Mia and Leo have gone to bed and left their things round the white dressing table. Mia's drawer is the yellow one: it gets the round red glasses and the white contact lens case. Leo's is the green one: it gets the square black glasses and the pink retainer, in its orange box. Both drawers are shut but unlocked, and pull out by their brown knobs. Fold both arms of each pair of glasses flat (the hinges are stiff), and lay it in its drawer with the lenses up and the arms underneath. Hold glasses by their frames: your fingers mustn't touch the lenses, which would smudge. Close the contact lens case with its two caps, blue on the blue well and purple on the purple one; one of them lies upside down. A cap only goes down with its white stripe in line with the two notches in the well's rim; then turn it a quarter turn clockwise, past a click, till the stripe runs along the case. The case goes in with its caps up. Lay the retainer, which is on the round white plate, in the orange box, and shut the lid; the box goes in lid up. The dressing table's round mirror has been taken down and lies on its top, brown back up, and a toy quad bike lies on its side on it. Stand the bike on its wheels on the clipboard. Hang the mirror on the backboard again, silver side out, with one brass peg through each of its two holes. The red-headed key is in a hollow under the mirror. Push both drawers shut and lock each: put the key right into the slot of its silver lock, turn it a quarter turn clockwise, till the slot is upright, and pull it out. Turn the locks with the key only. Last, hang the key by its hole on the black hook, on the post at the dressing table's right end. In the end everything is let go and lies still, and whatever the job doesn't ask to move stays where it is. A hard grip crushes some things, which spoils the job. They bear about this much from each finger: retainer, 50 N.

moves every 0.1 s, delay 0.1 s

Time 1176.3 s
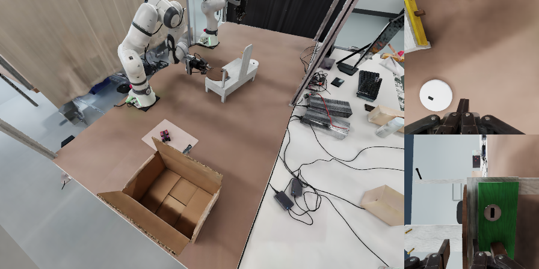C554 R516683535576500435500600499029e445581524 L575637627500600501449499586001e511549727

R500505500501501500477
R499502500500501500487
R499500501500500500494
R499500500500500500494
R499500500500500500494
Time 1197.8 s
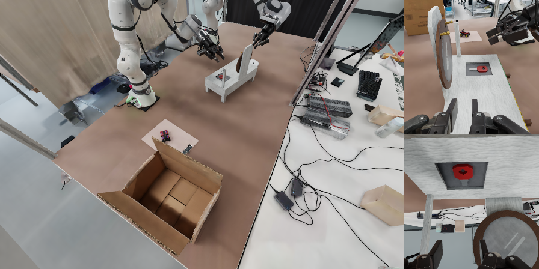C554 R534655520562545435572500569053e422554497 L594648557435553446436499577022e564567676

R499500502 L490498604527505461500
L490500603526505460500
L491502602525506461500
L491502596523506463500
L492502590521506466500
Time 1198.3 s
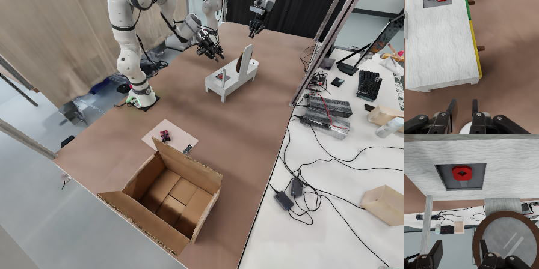C554 R533655521562545436572500569053e421554497 L595647592468593480444499583022e543551694

L491502573516505472500
L491503558512504478500
L491504538506503486500
L493505522502502492500
L494505512499502496500
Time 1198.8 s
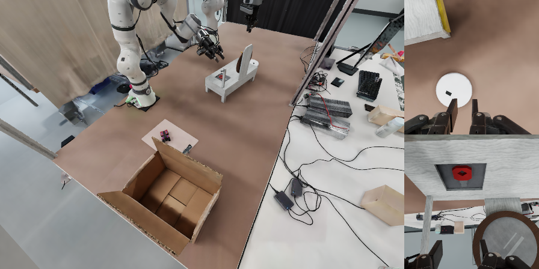C554 R533655521562545436572500569053e421554497 L595646614497600501448498586022e528547707

L496505507499501498500
L496504506
L496503505
L496502504
L497501504
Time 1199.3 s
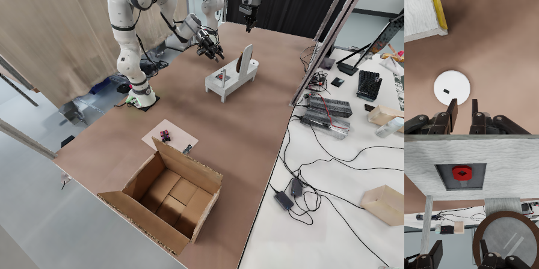C554 R533655521562545436572500569053e421554497 L594647616499600501448498586022e527547709

L497499502
hold
hold
hold
L502501499
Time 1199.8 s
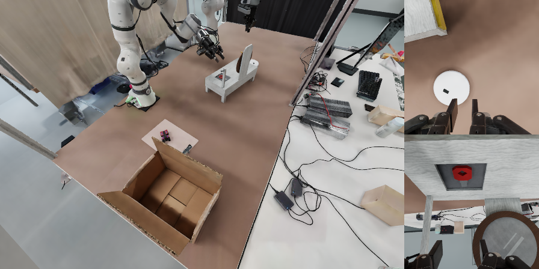C554 R533655521562545436572500569053e421554497 L593647617500600500449500586022e525547710

L502501499
L502501499
L501501499
L501501499
L501501499
L501501499
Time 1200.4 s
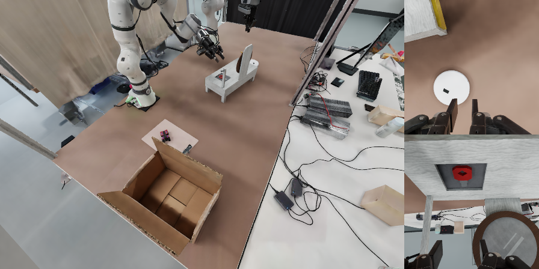C554 R533655521562545436572500570053e422554497 L593647617500600500449500586022e525547710

R504518496 L501501498
R508535493 L501501498
R512552489
R516563486
R516560488 L501499498
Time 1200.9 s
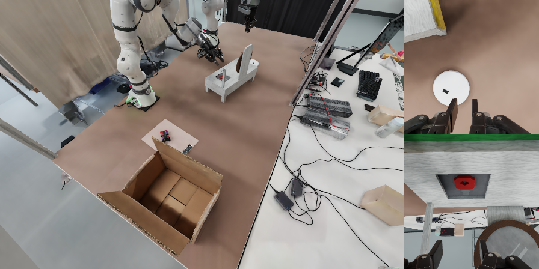C554 R534662519561546436572502570053e426556497 L593648617499600501449499586022e526547710

R515553492 L501498499
R513540497
R513530501501500497500
R512522503501500497500
R511517504500501496500
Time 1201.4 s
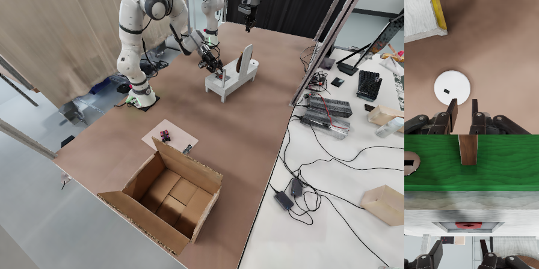C554 R535680515560548436572503569053e437562497 L594647616500600500449500586022e526547710

R510515503500500496500
R509513503500500496500
R508509502499500496500
R508506502499500496500
R508503502499500496500
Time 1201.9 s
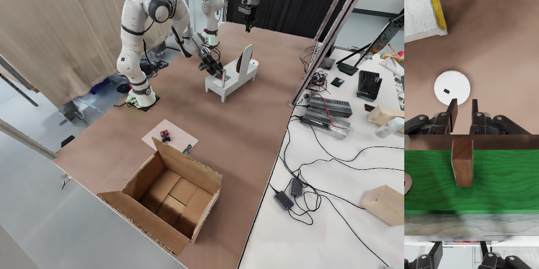C554 R536684516560549436572502569053e440565497 L594647617500600500449500586022e526547710

R508503501499501496500
R508502501499501496460
R508502501499501496460
R507502501499500496460
R504502501499500497461
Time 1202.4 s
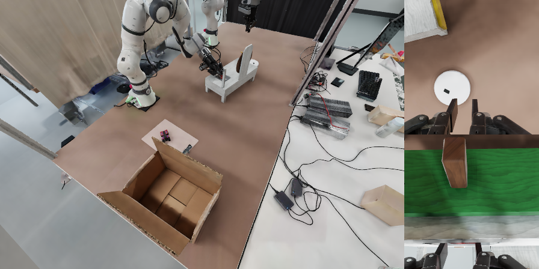C554 R537684516561547436572501569037e441565497 L594647617500600500449500586022e526547710

R502502501499500499467
R500502500500500500467
R500502500501500500467
R500502500
R500502500
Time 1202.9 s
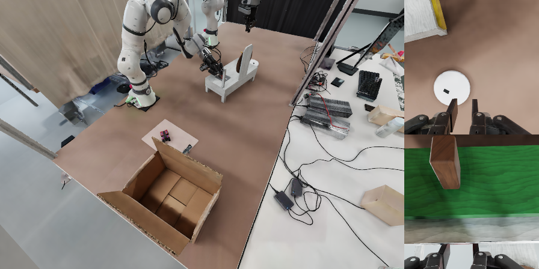C554 R538684516562545435572500569034e442566498 L594647617500600500449499586022e526547710

R500502500
R500502500
R500502500
R500502500
R500502500
R500502500
R500502500
R500502500
R500502500
R499502500
R499502500
R499502500
R499502500
R499502500
R499502500
R499495500
R499488500
R499481500
R499475500
R496471500
R494468501
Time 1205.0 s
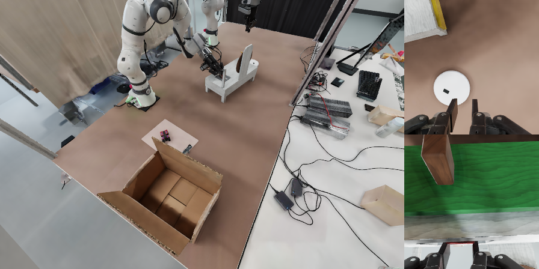C554 R539684517562546437572498569034e441566498 L594647617499600501449499586022e526547710

R489470503497501501490
R485473505497501502490
R474474515497501502490
R465474523496501501490
R464473538496501500490
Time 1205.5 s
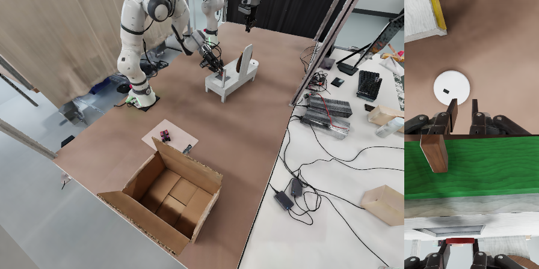C554 R537680521562548438572497569034e439564499 L594647617499600501449499586022e526547710

R466472548494501500490
R477475563494502499490
R490479574495502499490
R499487582495503501490
R504496584495504502490
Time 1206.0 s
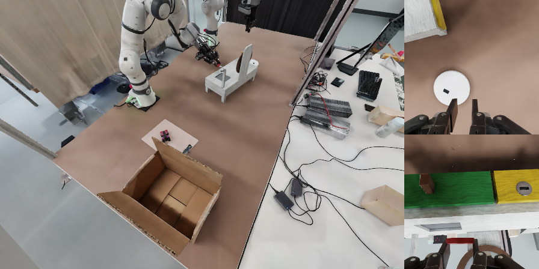C554 R531674544565546440570496572034e438566507 L594647617499600501449499586022e526547710

R505506575496506503490
R504514566496506503490
R503519547495506504490
R503519532495505503490
R505517515495504502490
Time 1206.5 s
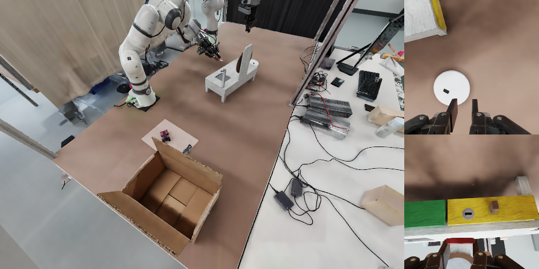C554 R533680570564547439570496571034e447581521 L594647617499600501449499586022e526547710

R507514504495503501490
R509513495494503501490
R509513491495502500490
R506505494495502500490
R502497498496501500490
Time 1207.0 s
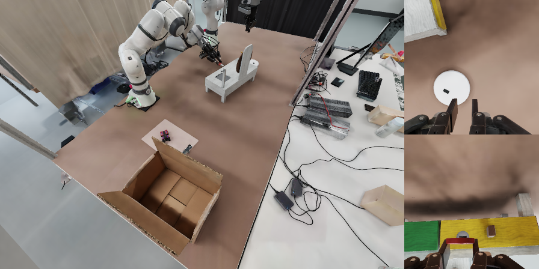C554 R537691571562547437572498569034e451591525 L594647617499600501449499586022e526547710

R499490502497501500490
R498486503
R497485503497500499490
R496486503497500499490
R496487501497500500490
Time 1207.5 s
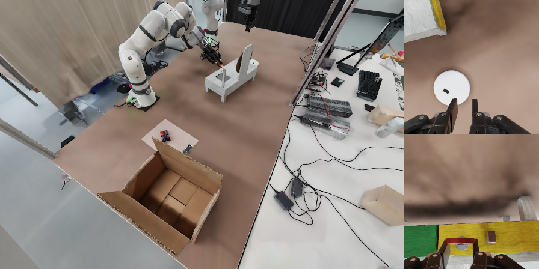C554 R538693570561547436573498569034e452593525 L594647617499600501449499586022e526547710

R496488499497500500490
R497491498
R498494497
R498497497
R498499497
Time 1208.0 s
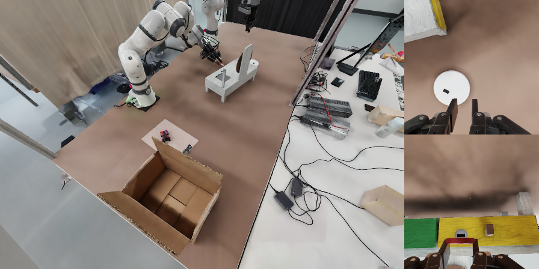C554 R537689571562545435572500569034e451592526 L594647617499600501449499586022e526547710

R498501497
R497501497
R497502497
R498501498
R498501498
R499500498
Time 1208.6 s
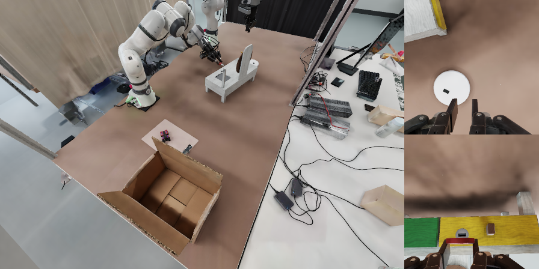C554 R537689571561545435573500569034e451592526 L594647617499600501449499586022e526547710

hold
hold
hold
hold
hold
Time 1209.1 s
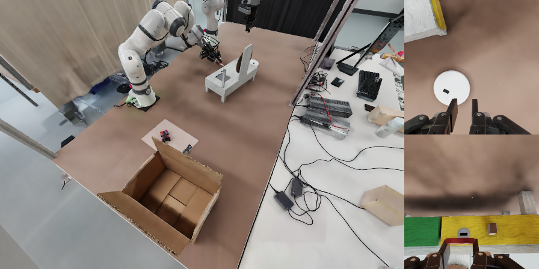C554 R537689570561545435573500569034e451592526 L594647617499600501449499586022e526547710

R500501502
R500501502
R500501502
R501507499
R502512497501499501490
R503513495
R505512494
R507509494
R508506495
R507505498
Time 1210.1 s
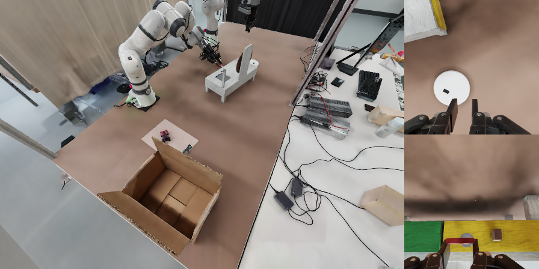C554 R537692568561546435573502569034e452592524 L594647617499600500449499586022e526547710

R506504500
R505503502
R505503503
R505502502
R504502502
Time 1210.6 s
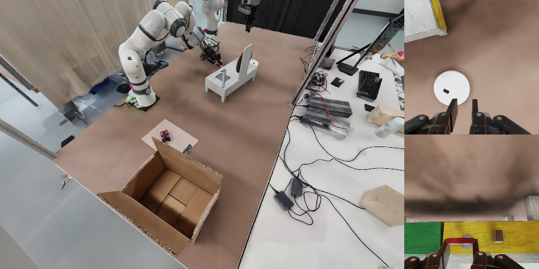C554 R537692567560547435573502569034e452592524 L594647617499600500449499586022e526547710

R504501502
R503501502
R501501502
R500501502
hold
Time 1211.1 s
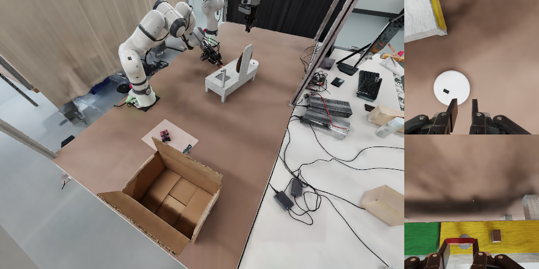C554 R538692567562546436572500569034e452592524 L594647617499600500449499586022e526547710

hold
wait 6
R502500499
R503501499501501501490
R503501498
R504501498
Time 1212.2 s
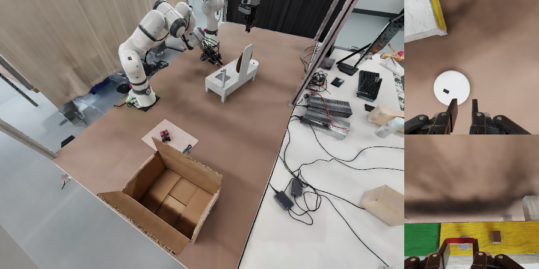C554 R538693567562546436572500570034e452592524 L594647617499600500449499586022e526547710

R504501497
R504501497
R505501497
R505501497
R505501497
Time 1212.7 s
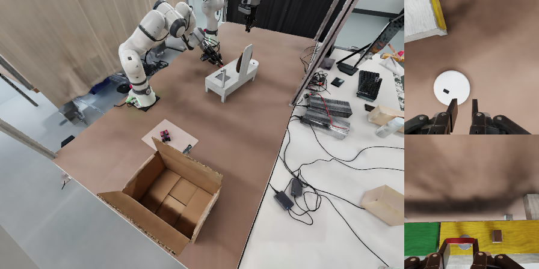C554 R539693566562546436572500569034e452592524 L594647617499600500449499586022e526547710

R506501496
R506501496
R506501496
R505500497
R504500498
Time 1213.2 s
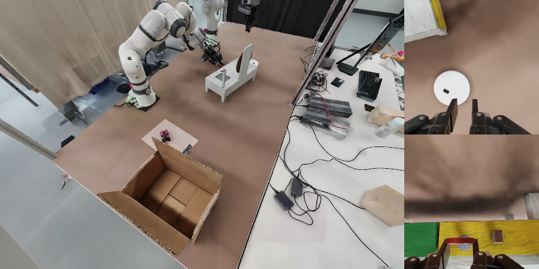C554 R540693565561546436572500569034e453592523 L594647617499600500449499586022e526547710

R503500499
R502500499
R502500500
R502500500
hold
hold
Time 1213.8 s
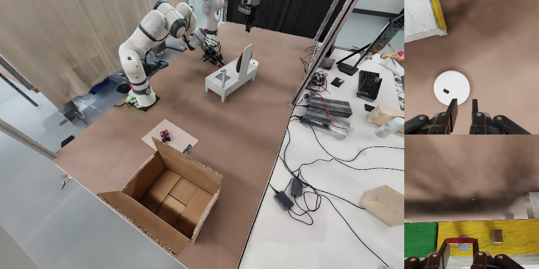C554 R541693565561546436573500569034e453592523 L594647617499600500449499586022e526547710

hold
hold
R501500499
R504500497
R506500494
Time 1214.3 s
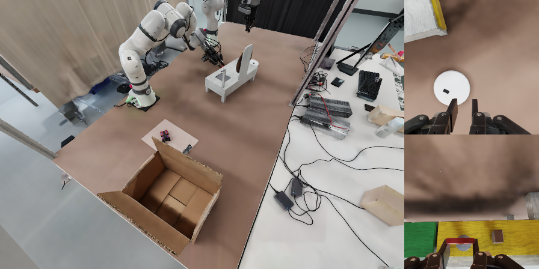C554 R541693564561547436573500569034e453592523 L594647617499600500449499586022e526547710

R507500493
R506500494
R504500496
R503500497
R503500497
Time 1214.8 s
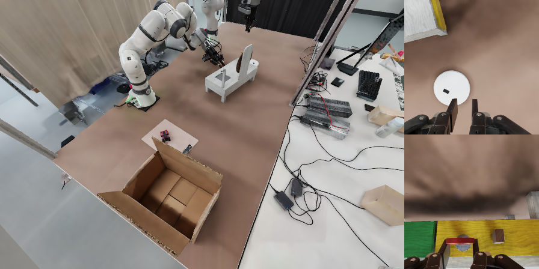C554 R542693563560547436573501569034e453591521 L594647617499600500449499586022e526547710

R503501496508500491490
R502501496516500482490
R502501495524499475490
R502501495527498472490
R501501495529498471490
R501501495530498470490
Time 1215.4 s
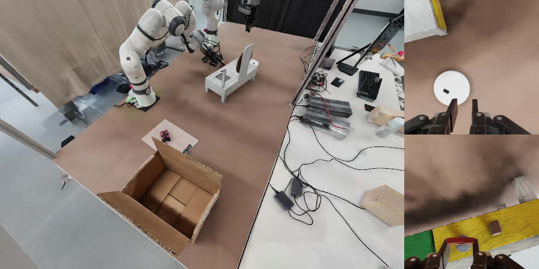C554 R542693563570545445570470565034e452587519 L594647617499600500449499586022e526547710

R501501494530499470490
R501501494530499470490
R501501494530499470490
R501501494530499470490
R501502495530500470490
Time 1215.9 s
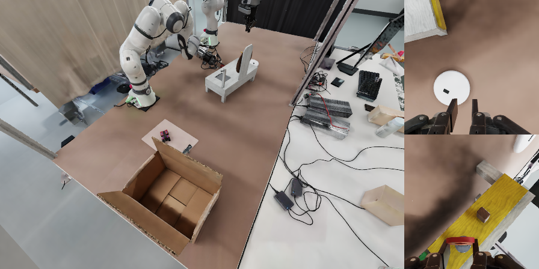C554 R542693563585534459552430549034e451583516 L594647617499600500449499586022e526547710

R501502495530501469490
R501503495530502469490
R501503495529502468490
R502504495529502468490
R502504495529502468490
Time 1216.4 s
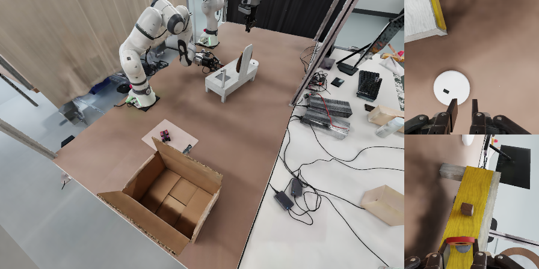C554 R542694563594513470518403514034e452587519 L594647617499600500449499586022e526547710

R502503495521503476490e504529522
R502503496513503485490e501521518
R502502496507503491490
R502502496505503494490
R502502496504503495490
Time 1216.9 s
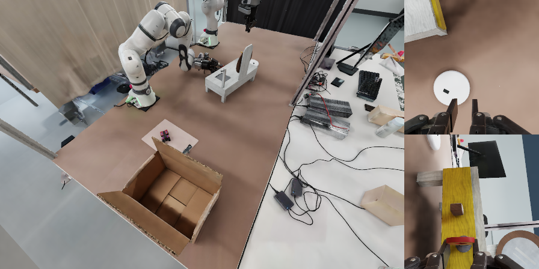C554 R542694563596499471497400495034e453593523 L594647617499600500449499586022e526547710

R502502496503503496490
R502502496499503500490
R503501496494503505490
R503501496494502505490
R503501496496502505490
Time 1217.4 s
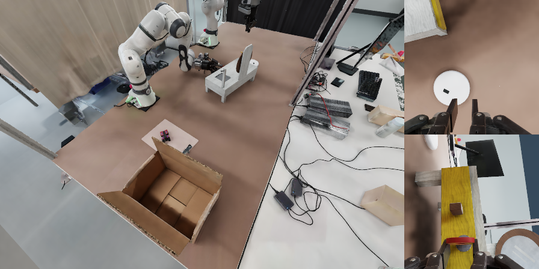C554 R542694563595497470495400495034e453594524 L594647617499600500449499586022e526547710

R499501500497502504490
R494501504497502504490
R490501508498501504490
R486501512498501503490
R482501516498501503490
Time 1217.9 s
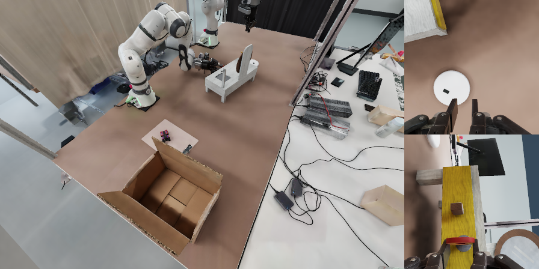C554 R542694563595498469497400497034e453594525 L594647617499600500449499586022e526547710

R479501519498500503490
R477501521498500503490
R475501523498500502490
R475502520497500502490
R477502515497500502490
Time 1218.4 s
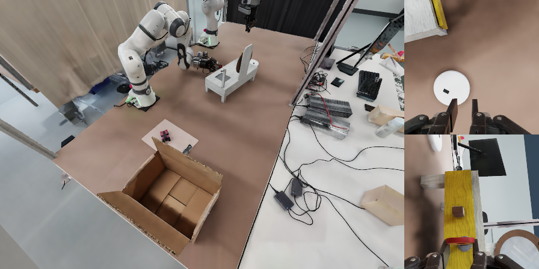C554 R538694567595500469498400496034e452594526 L594647617499600500449499586022e526547710

R479498505497500501490
R480495497497501500490
R476493490497501499490
R470492485497501499490
R473491488
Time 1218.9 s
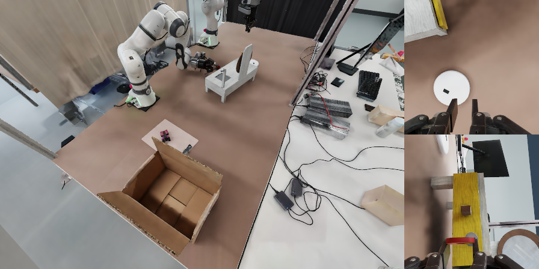C554 R533697568595501469500400497034e451595528 L594647617499600500449499586022e526547710

R479489492
R485487496
R488485498
R490486499
R494490499
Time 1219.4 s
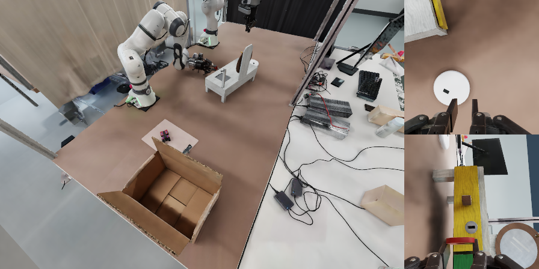C554 R528697566595500468499400498034e450594528 L594647617499600500449499586022e526547710

R497494499
R500498499
hold
R501503500
R501503500
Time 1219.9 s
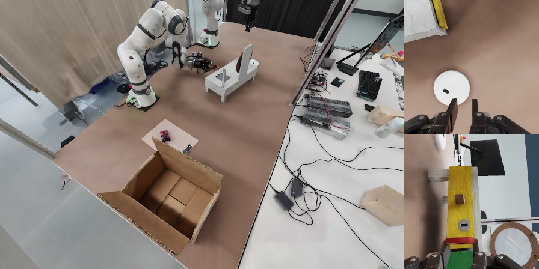C554 R526694566595500469499400498034e449591528 L594647617499600500449499586022e526547710

R501503500
R501503500
R501503500
R501503501
R501503501
R501503501
R490496499497500504490
R479488496494500507490
R477483493487499514490
R479477490481498519490
R481475484475498526490
R481475477471498531490
